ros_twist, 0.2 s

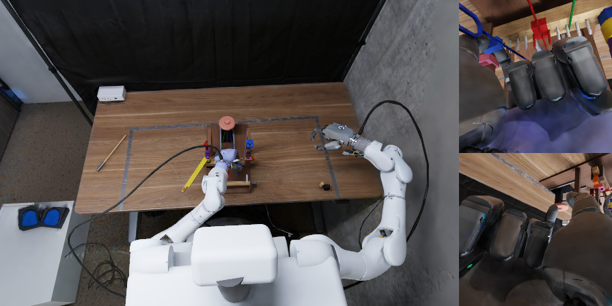R 491 -371 274, 17 39 -91, -94 -21 -26, 19, tips -58 -152 235, -55 -176 234, -27 -148 136, -6 -149 133, 15 -156 127. L 475 -64 122, 1 -36 -93, 96 26 -9, 8, tips -49 164 224, -49 179 226, -23 156 128, -5 159 123, 14 165 116. Camera -113 17 1304, 48 -2 -87, -4 -100 0

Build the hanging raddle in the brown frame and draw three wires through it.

right_twist: {linear: {x: 0.000, y: 0.000, z: 0.000}, angular: {x: 0.00, y: 0.00, z: 0.00}}
right_gripper: {position: 0.021}
right_thumb: {thumb_x: 0.000, thumb_y: 0.000, thumb_z: 0.000}
right_index: {index_x: 0.000, index_y: 0.000, index_z: 0.000}
right_middle: {middle_x: 0.000, middle_y: 0.000, middle_z: 0.000}
right_ring: {ring_x: 0.000, ring_y: 0.000, ring_z: 0.000}
right_little: {little_x: 0.000, little_y: 0.000, little_z: 0.000}
left_twist: {linear: {x: 0.008, y: -0.054, z: -0.017}, angular: {x: -0.01, y: -0.08, z: 0.24}}
left_gripper: {position: 0.002}
left_thumb: {thumb_x: 0.000, thumb_y: 0.000, thumb_z: 0.000}
left_index: {index_x: 0.000, index_y: 0.000, index_z: 0.000}
left_middle: {middle_x: 0.000, middle_y: 0.000, middle_z: 0.000}
left_ring: {ring_x: 0.000, ring_y: 0.000, ring_z: 0.000}
left_little: {little_x: 0.000, little_y: 0.000, little_z: 0.000}
